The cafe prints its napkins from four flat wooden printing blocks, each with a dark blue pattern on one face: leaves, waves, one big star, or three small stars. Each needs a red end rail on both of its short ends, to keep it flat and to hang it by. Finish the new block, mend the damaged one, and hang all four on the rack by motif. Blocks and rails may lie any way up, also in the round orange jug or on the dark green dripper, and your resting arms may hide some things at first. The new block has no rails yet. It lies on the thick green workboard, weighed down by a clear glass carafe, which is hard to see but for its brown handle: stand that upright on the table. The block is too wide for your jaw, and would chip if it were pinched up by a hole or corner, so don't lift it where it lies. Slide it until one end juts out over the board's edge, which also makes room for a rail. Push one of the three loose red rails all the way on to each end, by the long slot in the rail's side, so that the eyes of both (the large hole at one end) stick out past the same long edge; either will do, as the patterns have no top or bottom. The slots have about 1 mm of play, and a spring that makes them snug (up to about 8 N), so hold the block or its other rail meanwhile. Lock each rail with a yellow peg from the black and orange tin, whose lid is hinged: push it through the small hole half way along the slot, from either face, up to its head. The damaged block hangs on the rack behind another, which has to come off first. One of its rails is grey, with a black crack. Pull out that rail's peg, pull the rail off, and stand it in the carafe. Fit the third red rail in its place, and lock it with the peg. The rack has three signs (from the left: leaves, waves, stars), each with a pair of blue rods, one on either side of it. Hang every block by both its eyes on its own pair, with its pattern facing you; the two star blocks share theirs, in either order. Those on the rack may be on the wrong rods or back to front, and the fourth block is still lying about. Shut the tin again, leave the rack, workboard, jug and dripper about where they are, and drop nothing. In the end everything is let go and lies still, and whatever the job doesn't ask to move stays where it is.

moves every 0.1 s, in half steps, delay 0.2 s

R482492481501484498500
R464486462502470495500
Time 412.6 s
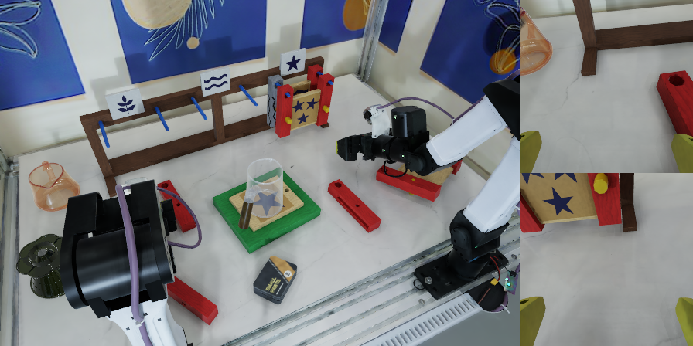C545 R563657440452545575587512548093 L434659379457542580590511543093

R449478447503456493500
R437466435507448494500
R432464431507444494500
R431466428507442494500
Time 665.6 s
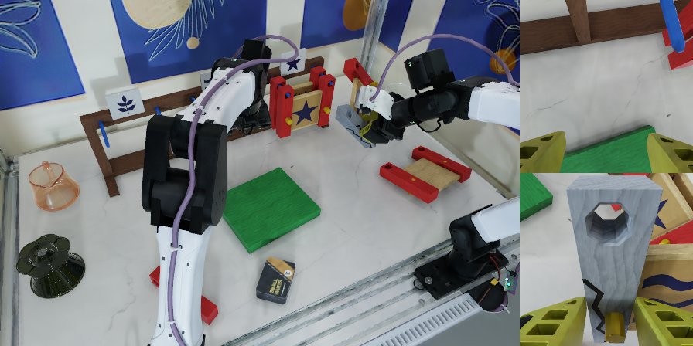C545 R561632422444567549520454587033 L491633422492584554596493526057

R479512469502472475490 L445426467505510478500
R483510475500476480490 L453430473507508484500
R482510472501472477490 L478442481508508491500
R478512466504468471490 L508454486508512497500
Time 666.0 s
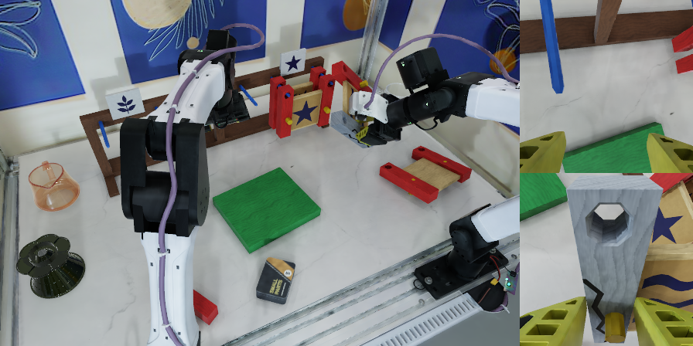C545 R558633419445571544507451587033 L480628419500585552594483528057

R469512456506460466490 L520460489509514500500
R468514453507456464490 L517458490508512501500
R474516454506456461490 L515458491510510502500
R478518455507458459490 L512458492510510502500
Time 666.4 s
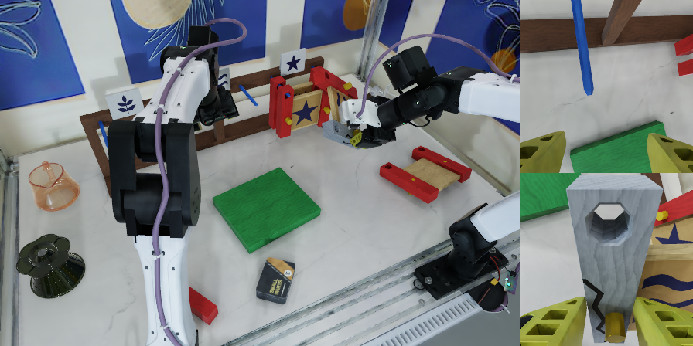C545 R553634415446575538487448584033 L477627418503585552594479528057

R479518454505458459490 L510460493510508502500
R481518453505458459490 L506472496507504503500
R483520453505458459490 L503490499
R485522454506458457490 L501504503
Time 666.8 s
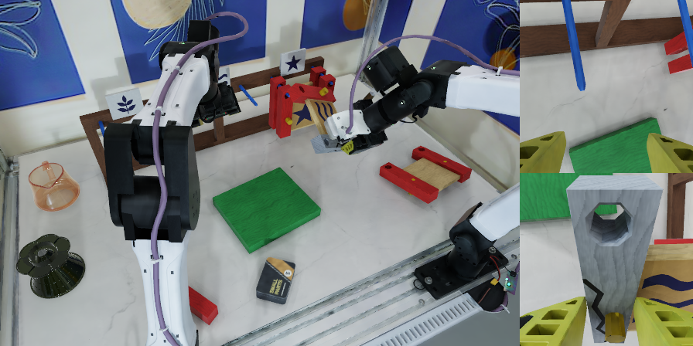C545 R546635409451581531460447575033 L478622417505583555595479524057

R486522452506458457490 L497506503
R488522453507458455490 L494506504
R490520452507458455490 L496506505
R494520454507458455490 L497506503
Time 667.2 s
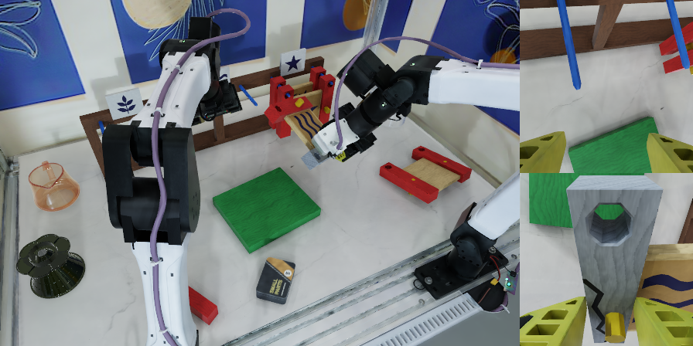C545 R540636403458587525437452561033 L479621417505583556595479523057

R496522455507458453490 L497506503
R498522455506458452490 L497506503
R500528454506458450490 L497506503
R502534455506458450490 L497506503
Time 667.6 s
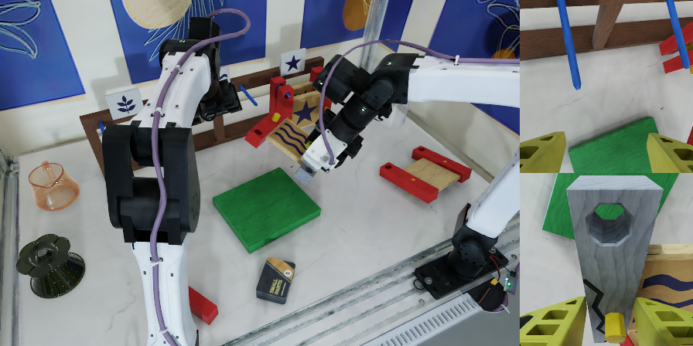C545 R533637397466591523419460542033 L479621417505583556595479523057

R507544455507458449490 L497506503
R507550455507458449490 L497506503
R508562458510458448490 L497506503
R511566461509460449490 L497506503
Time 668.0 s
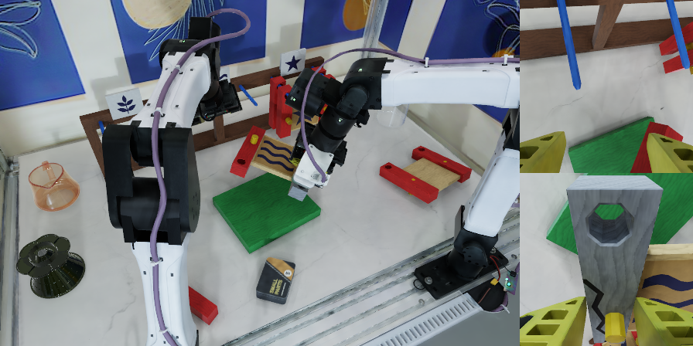C545 R527640391476595521406472521033 L479621417505583556595479523057

R521554472508470458490 L498506504
R526548481505478463490 L498506504
R528542486506484467490 L499506502
R525542487505486469490 L499504502
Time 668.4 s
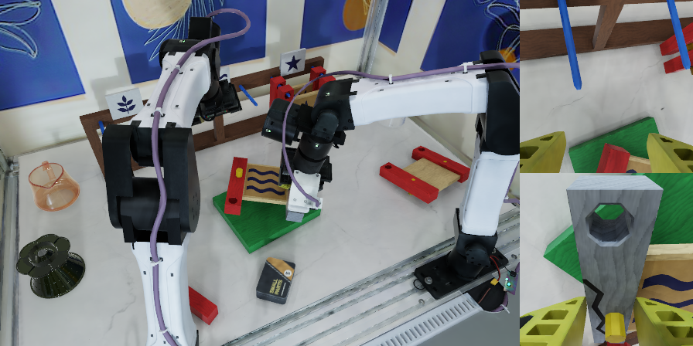C545 R523649385486597522401486501033 L479621417505583556595479523057

R527536488503488473490 L501506503
R526532492503492477490 L501504503
R528528495504494480490 L501504503
R531534494503494479490 L499504502
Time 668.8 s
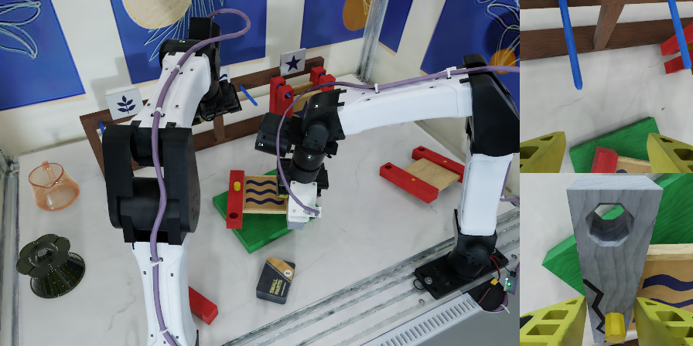C545 R523653384491597523400492495033 L479621417504583556595479523057

R534540491501494477490
R540540489500496476490
R544542489500498474490
R544544489500498476490
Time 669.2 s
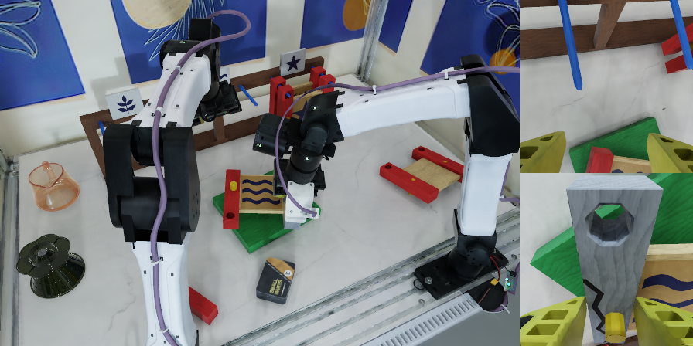C545 R521654385489596524401490493033 L479621417504583556595479523057

R543544491500498476490
R545540491500498476490
R543534491500498476490
R545530491500498476490
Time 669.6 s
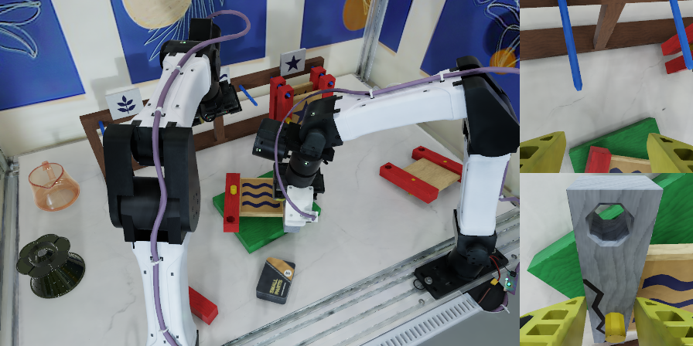C545 R521656385489596524401490493033 L479621417504583556595479523057

R545528491500498476490
R546528490500498476490
R546528490500498476490
R543526491499498478490
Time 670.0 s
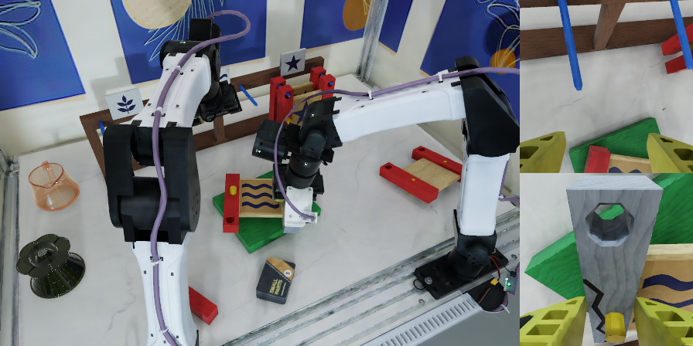C545 R521657385489596524401490493033 L479621417504583556595479523057

R536518492497500481490
R528508495497500486490
R521502496500500491490
R514500497501500494490
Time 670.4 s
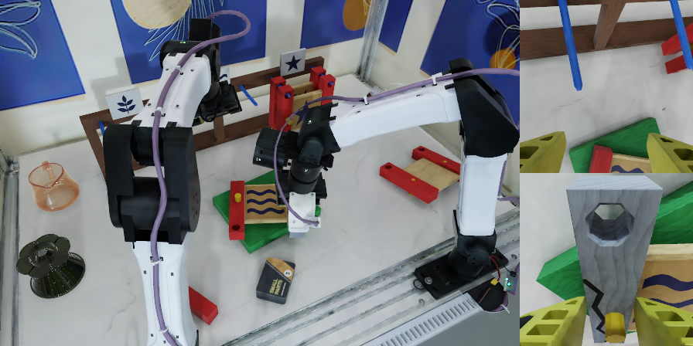C545 R524660384495597524400497492033 L479621417504583556595479523057

R512500499
R512500499
R510500498
R507500499
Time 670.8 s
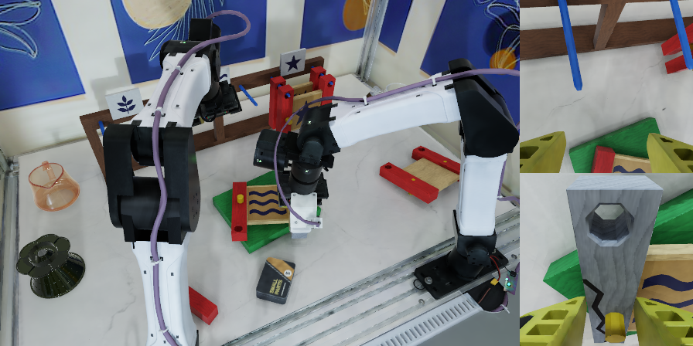C545 R525660384496597524400498492033 L479621417504583556595479523057

R504500500
hold
hold
hold
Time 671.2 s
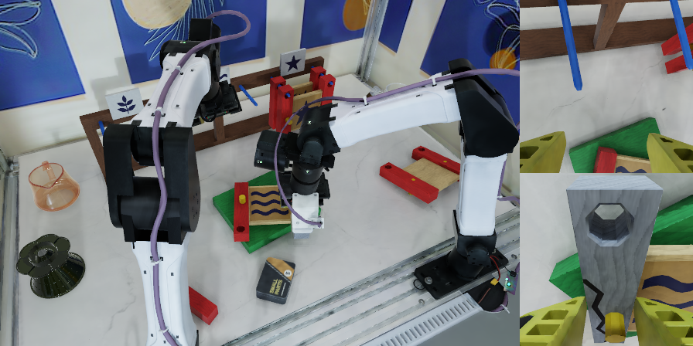C545 R526660384498597524400500492033 L479621417504583556595479523057

hold
R500500500500500500522
R500500500500500500522
R500500500500500500519
hold
R497500497
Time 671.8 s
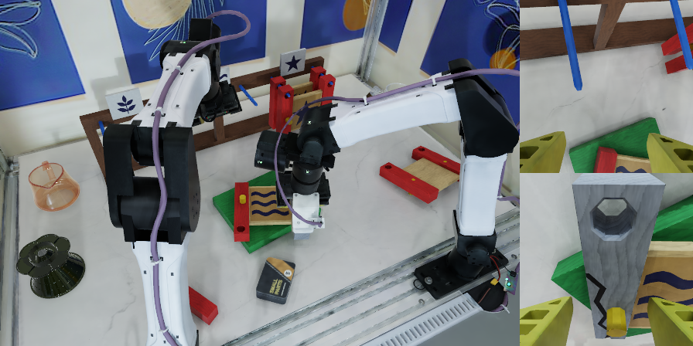C545 R526660384499597525400501492053 L479621417504583556595479523057

R497500497
R497500497
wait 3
R498484495
R499468493
R498454490
R496440489
R498434490495504507500
R504432491492508508500
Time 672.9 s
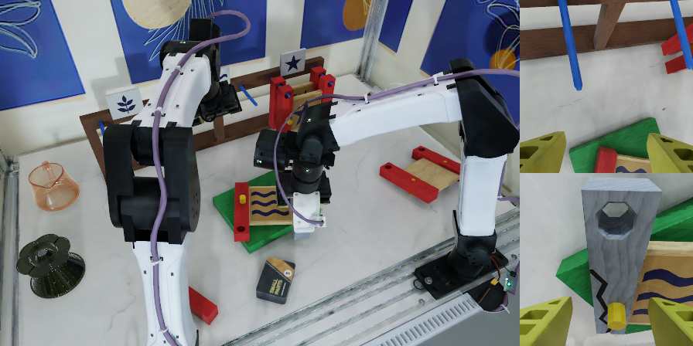C545 R526658383500597525400502491053 L479621417504583556595479523057

R509438495482518516500
R512444499471528522500
R511452500464534528491
R509454504460538531491
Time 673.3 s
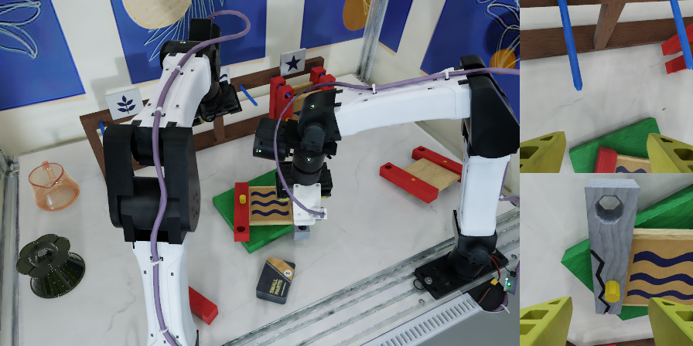C545 R526651382498598522400500493053 L479621417504583556595479523057

R503454497460536533485 L511518479487506501500
R501454492458534532490 L522538459474510504500
R500464489465526526495 L524542456472510505500
R500466489465526526500 L532556442464514506500
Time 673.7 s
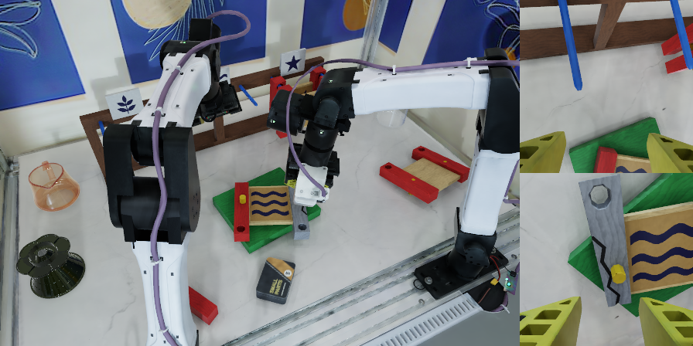C545 R528646384489599508401488510038 L479622417504584555595480523057

R501462487464528528500 L532564431459518508500
R500464489469524526500 L523556438464516508500
R497466492468526528500 L524564430458518510500
R494470493465528530500 L525570424453518512500
